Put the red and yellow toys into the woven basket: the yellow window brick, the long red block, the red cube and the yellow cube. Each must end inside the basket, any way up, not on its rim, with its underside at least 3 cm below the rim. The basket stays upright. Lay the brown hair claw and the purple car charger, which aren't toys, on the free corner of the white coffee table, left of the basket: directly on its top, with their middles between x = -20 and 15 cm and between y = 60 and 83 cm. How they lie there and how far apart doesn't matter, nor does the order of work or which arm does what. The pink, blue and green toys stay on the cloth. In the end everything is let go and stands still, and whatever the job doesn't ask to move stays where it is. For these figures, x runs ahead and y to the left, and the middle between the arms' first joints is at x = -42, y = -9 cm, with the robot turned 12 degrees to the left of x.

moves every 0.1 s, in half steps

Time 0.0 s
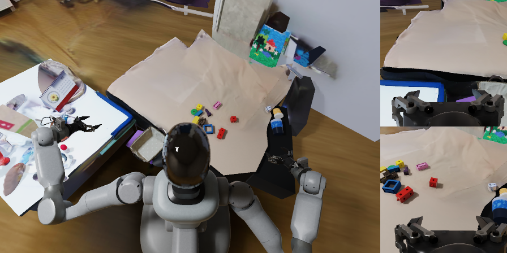C562 R621776360477560577596500529097e605740220 L365773404546559566584495446097e364742272

L526504504499506502500
L553510511498510506500
L574514513498516508500
L578512512498518508500
L575514513498518508500e489472515
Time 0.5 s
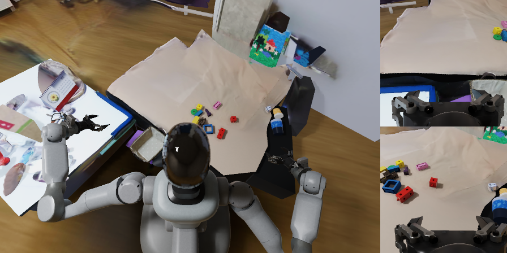C562 R621776360477560577596500529097e605740220 L378776406549562561579499438097e363740275

L575514513499518508500e488468519
L574514511497520510494
L574514511497520510494
L576514511497520510494
L575516509497520510500
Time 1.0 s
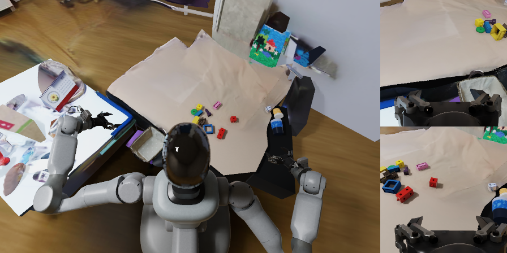C562 R621776360477560577596500529097e605740220 L396779410553568551567503426091e361733282

L574514511497520510500
L574514511497522510500
L574516511497522510495
L574516511497522510495
L574516511497522510494
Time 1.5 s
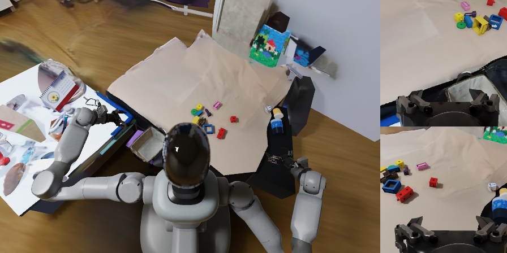C562 R621776360477560577596500529097e605740220 L415783413555573540552507415086e359725295

L572516510499522510500
L570516510497522510500
L573516508496522511500
L572514512496522511500
L570516510496524511500
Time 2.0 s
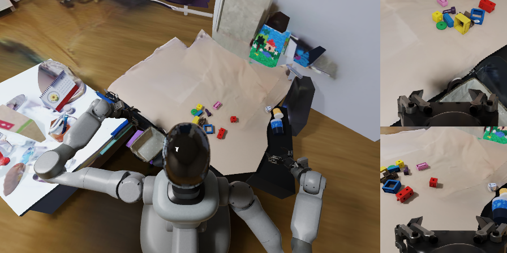C562 R621776360477560577596500529097e605740220 L433786415555579527533509406084e361715312

L568516511496524511500
L567516513497522510500
L569516513499522510500
L567516513498522512500
L569514513496522511500
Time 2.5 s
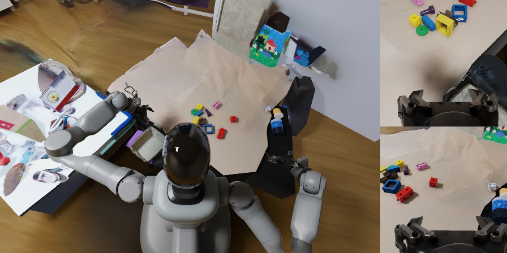C562 R621776360477560577596500529097e605740220 L450790418551585514513509401084e369706331

L569512515497520510500
L569512513499520510500
L569512513499522510500
L571512514497522510500
L568512517496520511500
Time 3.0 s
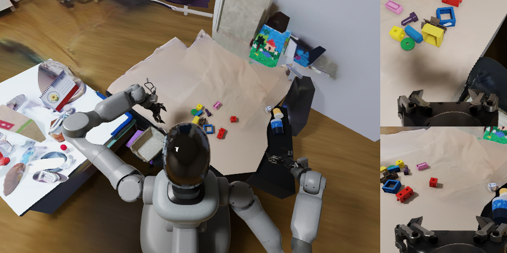C562 R621776360477560577596500529097e605740220 L468793421545589503493507401084e382700350

L568512517499520510500
L570510516499520510500
L567514515497520510500
L570512518499520508500
L567514519499518508500
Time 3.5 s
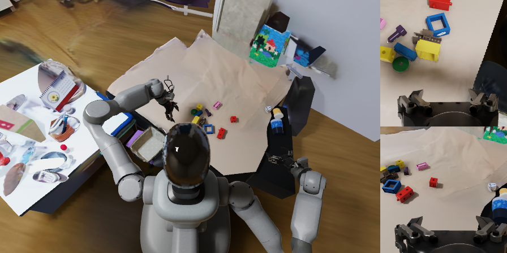C562 R621776360477560577596500529097e605740220 L486797424537593494474504403084e401698365

L568514517499518510500
L568516517499516510500
L568516517499516508500
L564518516498514506500
L556516516498512506500
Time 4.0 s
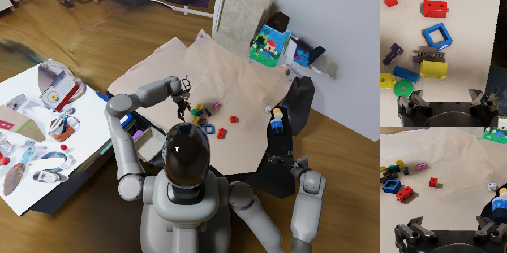C562 R621776360477560577596500529097e605740220 L502801426528595487460500408084e421700375

L540512513501508504500
L532512510501506503500
L525514508499504502500
L523516505499504502500
L520512504
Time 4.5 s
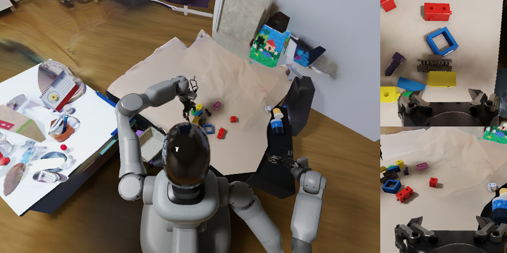C562 R621776360477560577596500529097e605740220 L509805428525596486456499410084e431703379

L516508503499502502500
L514508502
L514508502499504502500
L510510501
L510510501e503518503
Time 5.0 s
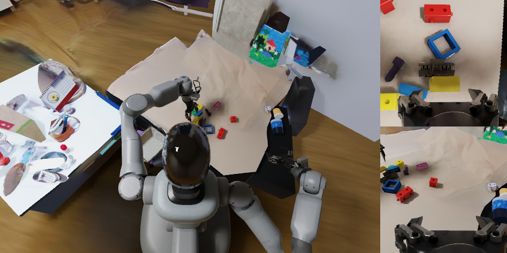C562 R621776360477560577596500529097e605740220 L513807428523596485453498412084e435705380

L506506502e497514501
L504500499
hold
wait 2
L504514501
L508526501
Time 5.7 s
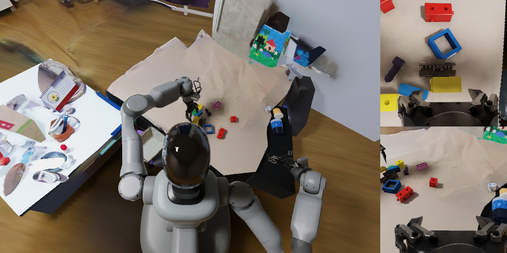C562 R621776360477560577596500529097e605740220 L513809429524596485454498411084e435707380

L509532499501502498500
L508524496
L503520499
L503518499
L503518497
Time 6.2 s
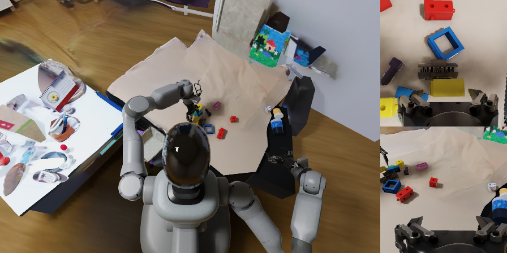C562 R621776360477560577596500529097e605740220 L515814428525596485453498412084e436711381

L505518497
L505518497e501522503
L503518497e501524503
L506510495498500499460
L499504502500500500460
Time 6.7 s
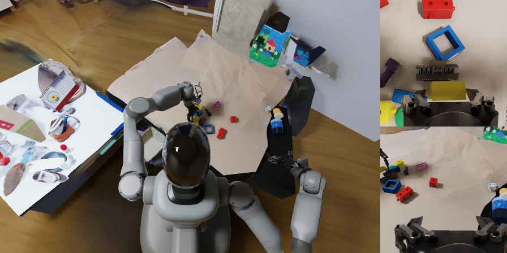C562 R621776360477560577596500529097e605740220 L515817428524596485453498412070e436714381

L499500502500500500460
L500500500500500500460
L502500501500500500460
L503500499500502500460
hold
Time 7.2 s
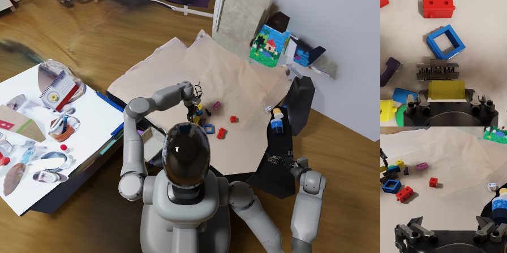C562 R621776360477560577596500529097e605740220 L515817428524596485453498412064e436714381

hold
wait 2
L500482500
L498462499
L482434496
L463422490
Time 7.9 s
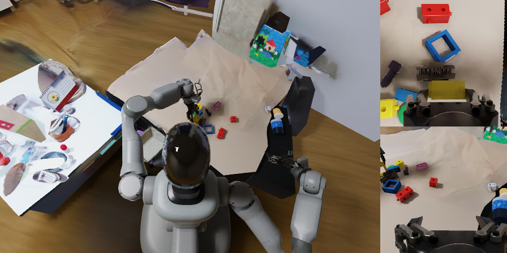C562 R621776360477560577596500529097e605740220 L513809427524596485452498412064e433709380

L448436486
L443456480500502500490
L435482473
L430496476500504500490
L427510473
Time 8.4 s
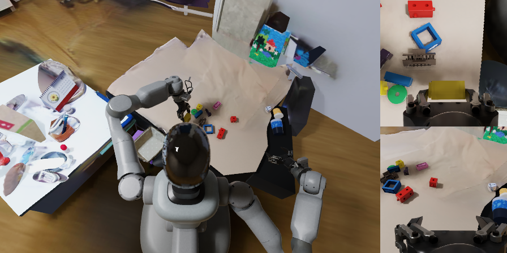C562 R621776360477560577596500529097e605740220 L498801422524596485451498413064e418702375

L431514474
L431518474499502502490
L433520474500504500490e453490475
L433522474
L430524476499502502490
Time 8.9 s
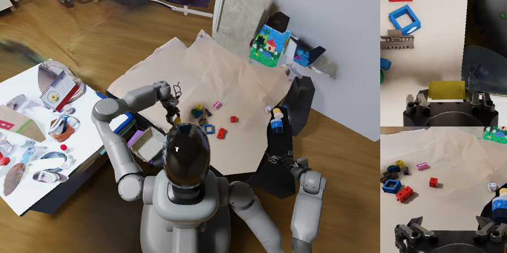C562 R621776360477560577596500529097e605740220 L481806417523596484449498414064e405701369

L432526476
L436526476500504500490
L434528475
L434530475
L434530477498502499490
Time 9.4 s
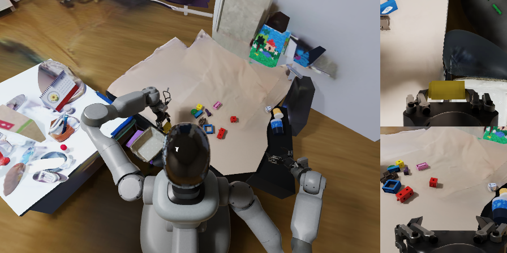C562 R621776360477560577596500529097e605740220 L465812411523596484447498416064e394703362

L436532478
L436536478500502500490
L437538474
L439538474498502499490
L441540475
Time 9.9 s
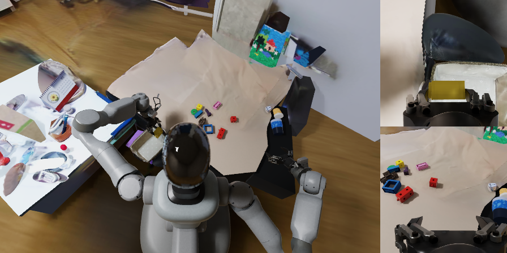C562 R621776360477560577596500529097e605740220 L449821406523596483444498417064e386706356

L441544479500502500490
L441546479
L444548478
L446550479497500501490
L449554482
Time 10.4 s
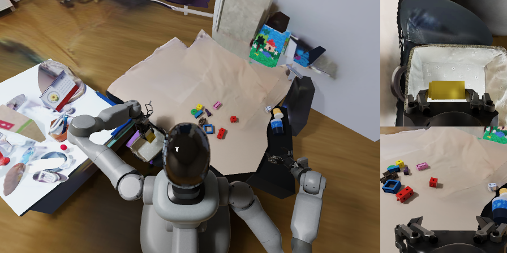C562 R621776360477560577596500529097e605740220 L436833402522596482443498418064e381710351

L452556485
L468536488
L478534491
L484536497
L482540492
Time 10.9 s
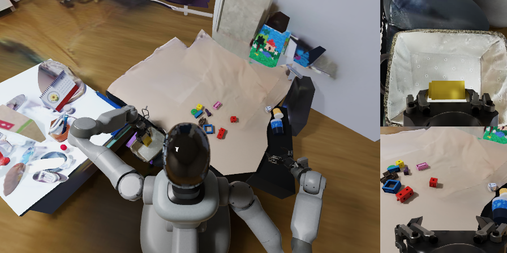C562 R621776360477560577596500529097e605740220 L430843399522596482443498418064e380715351

L487526496
L492522498
L496522499
L497520497
L496516499
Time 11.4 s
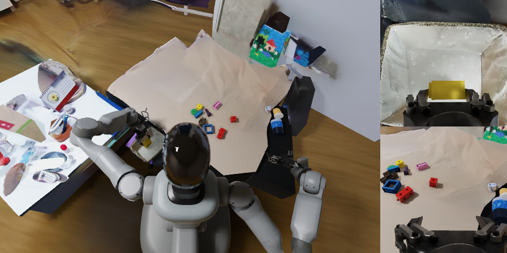C562 R621776360477560577596500529097e605740220 L428848399522596482443498418064e381717352

L498516499
L498518499
L496518499
L496510499
L497506497500500500514
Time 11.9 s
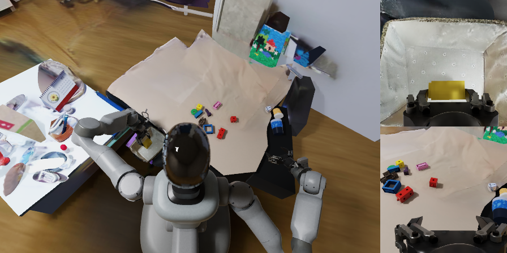C562 R621776360477560577596500529097e605740220 L428851399522596482443498418063e382718353

L497504495500502500514
L497504495500500500512
hold
hold
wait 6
L502480501
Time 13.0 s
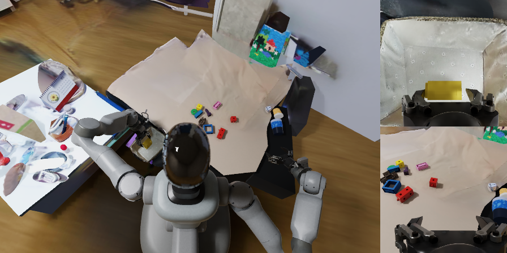C562 R621776360477560577596500529097e605740220 L428851399522596482443498418075e381718353

L504460501
L528438505
L549428503
L580420504504492487500
L595418505508482475500
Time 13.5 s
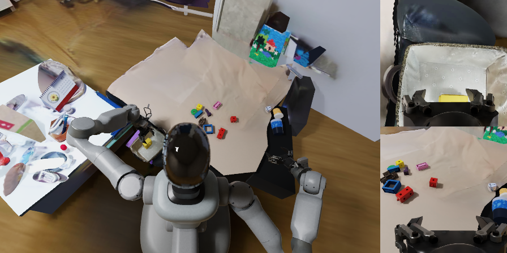C562 R621776360477560577596500529097e605740220 L439835399528595485448502415075e378713349

L587428502510478469500
L583436503510478469500
L577442501510476469494
L577444501510476469494
L573450500508476469493
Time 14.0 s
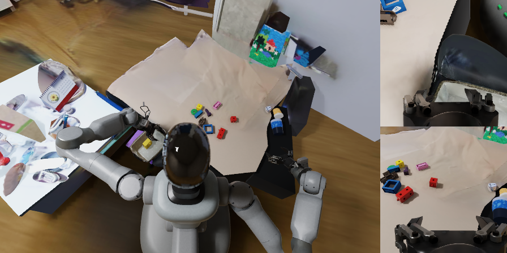C562 R621776360477560577596500529097e605740220 L459820401554584502472521406071e370713337

L573452500508478469500
L570458499509478471495
L568462498508478473500
L571466495507478471500
L571468495507478471500
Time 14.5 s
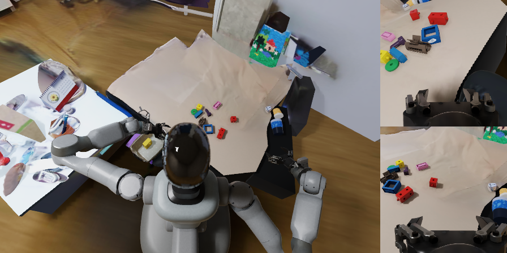C562 R621776360477560577596500529097e605740220 L476811402571566522500532405066e367717330

L571472493502474475500
L573474496493470481500
L578476493489470482500
L582478492488470484500
L578484491488470484500
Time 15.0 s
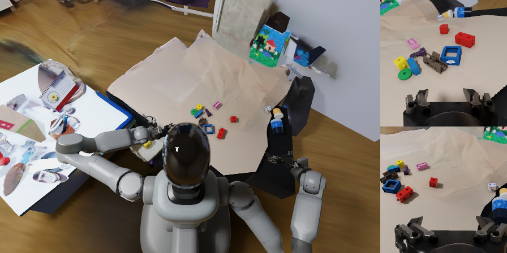C562 R621776360477560577596500529097e605740220 L493805403572556541534523409066e369721335

L582484492488472484500
L580492492488470484500
L582492492490470484500
L581496490488470484500
L582496494488472484500e576522585
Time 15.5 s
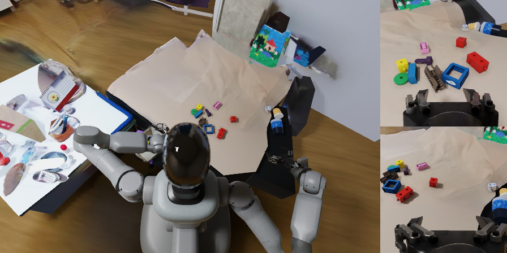C562 R621776360477560577596500529097e605740220 L511804403565552556562507422066e381728351

L582500494481476494500e593500592
L580506494475482507500
L581498503476484509500
L580498506477484507500
L577500508477484507500e608478562
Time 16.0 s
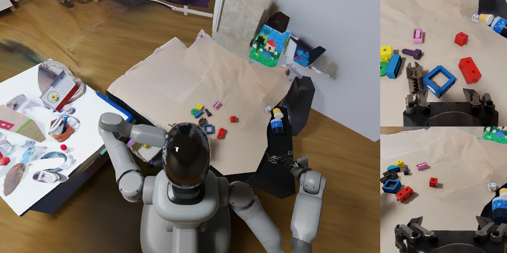C562 R621776360477560577596500529097e605740220 L530807402551568552575493435066e405729370

L577504508477484507500e611472554
L575502513479484508500
L572506512479486506500
L548500513489490503500
L538504512491492503500e553488512
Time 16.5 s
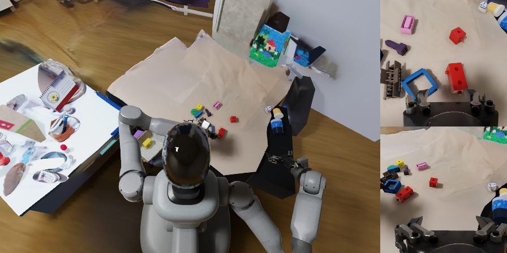C562 R621776360477560577596500529097e605740220 L545809403541580544583487445066e427727379

L537510508488492505500e555486511
L541504511492494504500
L531506510493494502500
L521502507
L515504507
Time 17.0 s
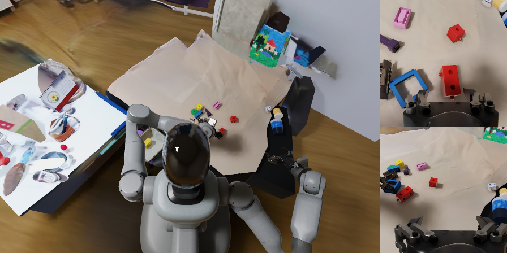C562 R621776360477560577596500529097e605740220 L552811404537584540586486450066e437726381

L515506505498498499500
L518508502
L518506504e522494503
L516506503498498499500e520492502
L515506505
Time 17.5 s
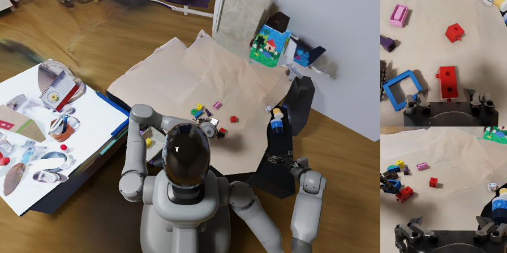C562 R621776360477560577596500529097e605740220 L555813405537584540586485452066e440726381

L511504506
L508502502
L504500501
L504500499
L504500499
L504500499
hold
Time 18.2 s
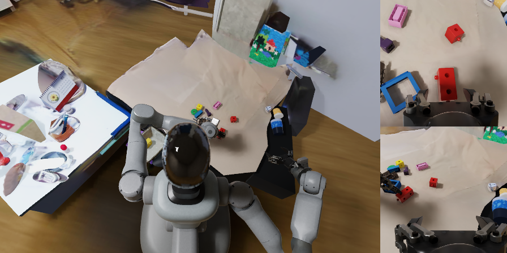C562 R621776360477560577596500529097e605740220 L556814405537584540586485452066e442727381

hold
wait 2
L509516505499498502500
L516530509499496502500
L513530511
L508524513
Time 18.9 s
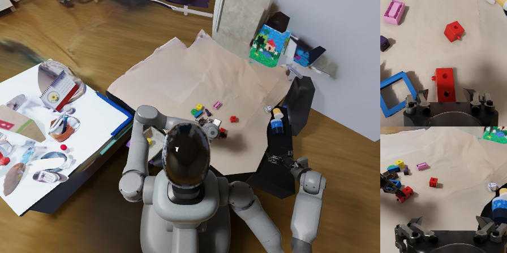C562 R621776360477560577596500529097e605740220 L558818407535585540587486453066e445729381

L507520513
L506518508
L504514508500498500500
L504514508
L505514506
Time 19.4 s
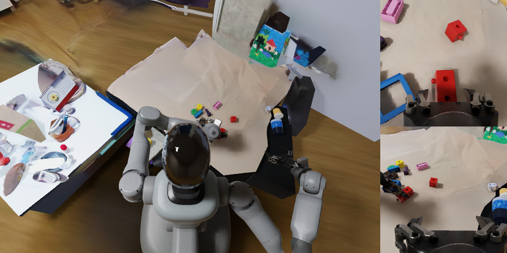C562 R621776360477560577596500529097e605740220 L560822409535584540588485454066e448731381

L505514506e510494501
L505510506e510492501
L500504506500500500460
L499500504500500500460
L497500501500500500460
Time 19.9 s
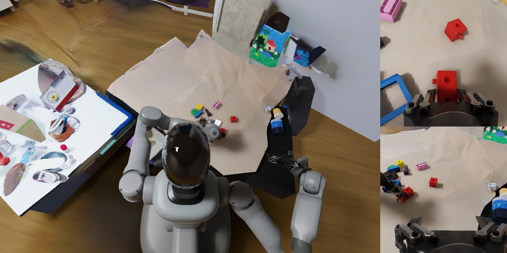C562 R621776360477560577596500529097e605740220 L561824409536584540587485454038e449731381

L497500501500500500463
L498500499500500500464
L497500501500500500464
L497502501
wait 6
L498480499
L498460499
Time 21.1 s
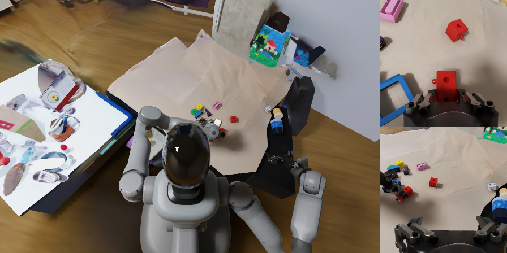C562 R621776360477560577596500529097e605740220 L560822410535585540588486454035e447729381

L484432497500500500466
L469416492500502500466
L452430491500502500466
L448450486
L439472481498504499490
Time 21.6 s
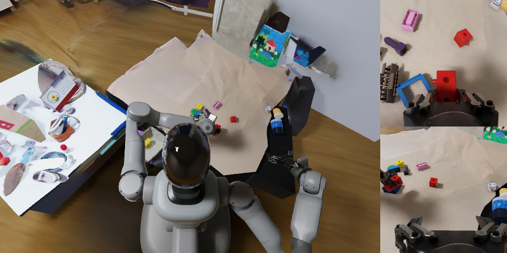C562 R621776360477560577596500529097e605740220 L549809408534585539588486454035e436721381

L436480482
L434490483498504499490
L435498481497506501490
L432502483
L431502485500504500490
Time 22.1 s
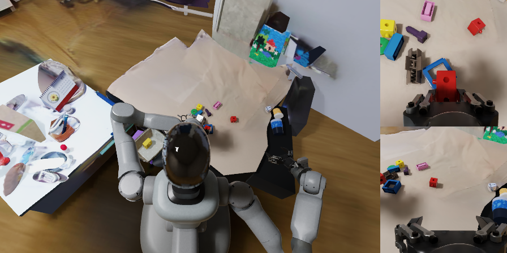C562 R621776360477560577596500529097e605740220 L531808405535586537586485452035e418718377

L433504481497506501490
L432506483
L433506485500504500490
L432508483497504501490
L434508483
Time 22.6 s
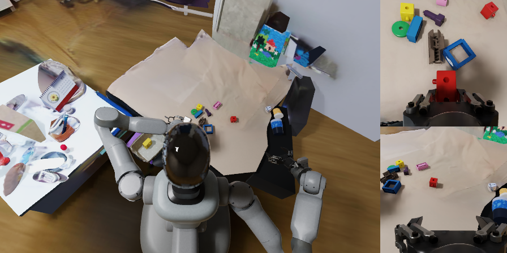C562 R621776360477560577596500529097e605740220 L513810401535587534585485449035e401717369

L435508488500504500490
L434510483497506501490
L431510485
L433508487500504500490
L431510485497504501490
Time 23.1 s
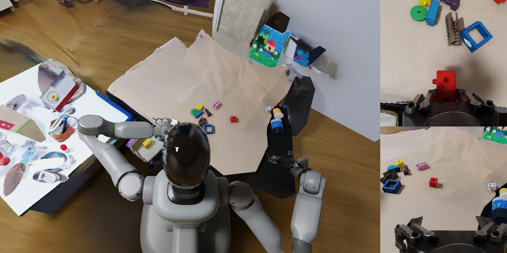C562 R621776360477560577596500529097e605740220 L495814397536588531583485446035e386717357

L433508485e454478452
L434506490499504502490e457474451
L431510487
L431510487497504501490
L433512485
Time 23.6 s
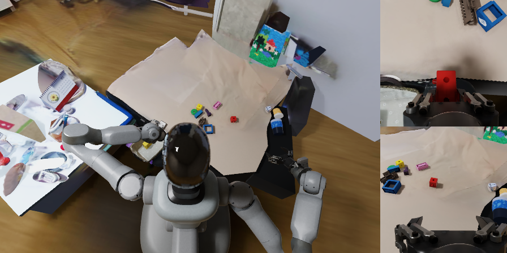C562 R621776360477560577596500529097e605740220 L477817394535589528581486444035e374714343

L433510492500502500490e467482445
L433516487497502501490e471480447
L432516491497502501490
L432520491497502501490
L431522493
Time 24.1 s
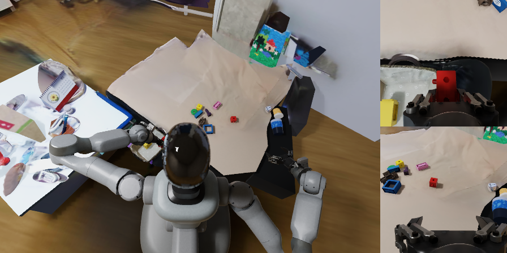C562 R621776360477560577596500529097e605740220 L460822390536590525580485442035e366713329

L433526492499502502490e481494454
L433528492e487490460
L439534495499502502490
L441542494
L449550496500502500490
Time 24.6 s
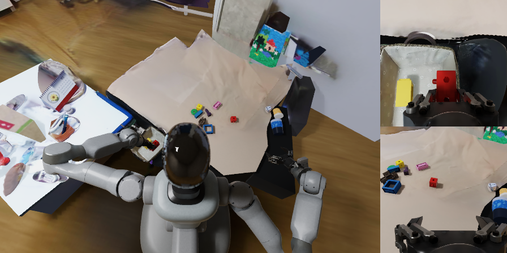C562 R621776360477560577596500529097e605740220 L446831387536590524578485440035e363714320

L453558496
L457562497497500501490e509492526
L463562497e512490535
L477538501
L485534502
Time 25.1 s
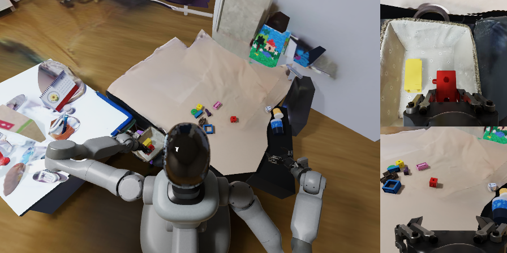C562 R621776360477560577596500529097e605740220 L437844386535591523578484440035e364714324

L492534504
L489538503
L491528501
L497522503
L501518504
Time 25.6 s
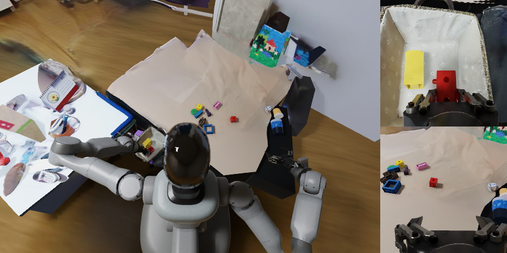C562 R621776360477560577596500529097e605740220 L436852385535591522578484440035e366715329

L500516506
L499512508
L501512509
L504512508
L504510508
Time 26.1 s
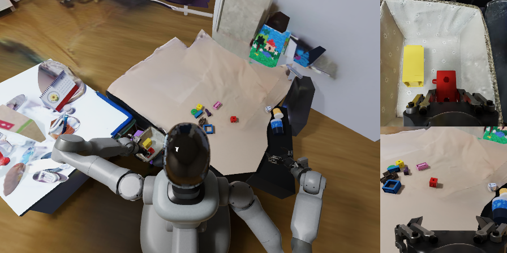C562 R621776360477560577596500529097e605740220 L435856385535591522578484440035e367716332

L503504509502502501515
L501500509502502501515
L503496509502500501514
L504496508503500499505
L505496506
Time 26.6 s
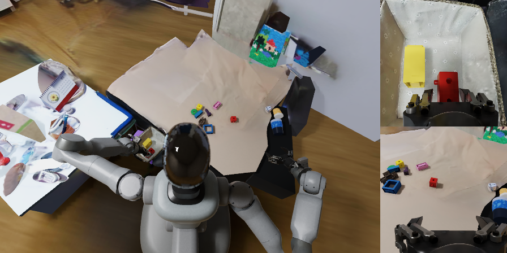C562 R621776360477560577596500529097e605740220 L435856386535591523578485440048e368716333

L503498505
L503498505
hold
hold
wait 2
L500480500
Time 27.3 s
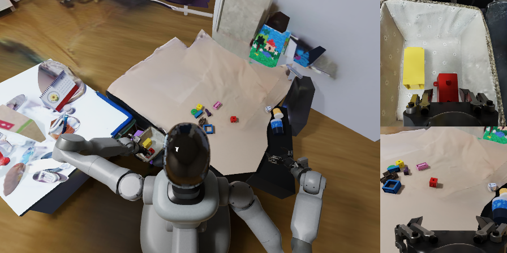C562 R621776360477560577596500529097e605740220 L435856386535591523578485439048e368716332

L500462500
L513434504
L524420503
L552406514
L572404523503504497500
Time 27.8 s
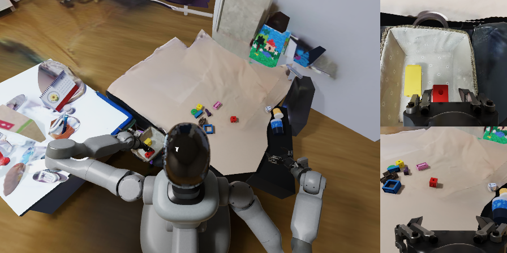C562 R621776360477560577596500529097e605740220 L441838388535591523578485440048e365712325

L589406530509510492500
L592414529509512490500
L592422527509512490506e525456546
L595424532509512490506e533448555
L592430529509514492508
